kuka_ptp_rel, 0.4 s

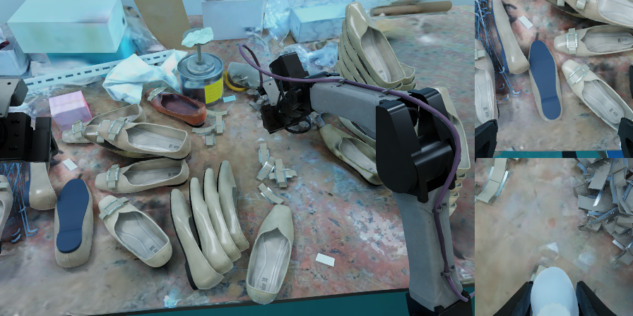R joints 21 128 103 -32 0 1, 521 -103 102, 50 20 -84, 35 -94 -1, 30. L joints 13 73 90 -79 5 12, 269 355 317, 48 2 -88, 0 -100 -2, 90. Camera -115 35 728, 64 -5 -77, -7 -100 0

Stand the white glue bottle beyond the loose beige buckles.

R: PTP_REL {A1 1.43, A2 12.12, A3 17.81, A4 -5.54, A5 -0.13, A6 -0.26}
R: GRIP(24.8)
